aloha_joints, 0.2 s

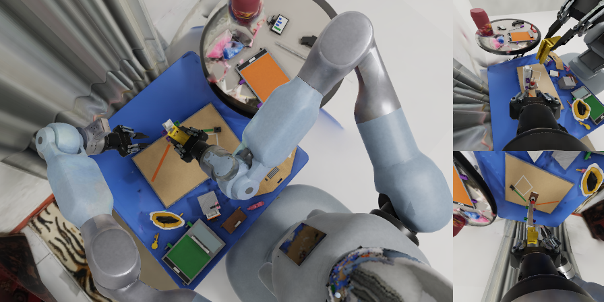R joints 43 67 -85 119 -49 -13 -75, 510 -1 314, 75 5 -66, -12 99 -6, 32. L joints -28 -76 93 -30 -59 -19 83, 584 70 199, -30 -49 -82, -90 43 6, 24. Camera 267 52 1304, 10 -11 -99, -73 -69 0
[-0.491, -1.328, 1.628, -0.527, -1.038, -0.329, 1.449, 0.23, 0.745, 1.170, -1.478, 2.085, -0.855, -0.225, -1.302, 0.31]

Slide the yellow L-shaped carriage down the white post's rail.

[-0.491, -1.328, 1.628, -0.527, -1.038, -0.329, 1.449, 0.23, 0.734, 1.246, -1.453, 1.999, -0.756, -0.325, -1.364, 0.00]
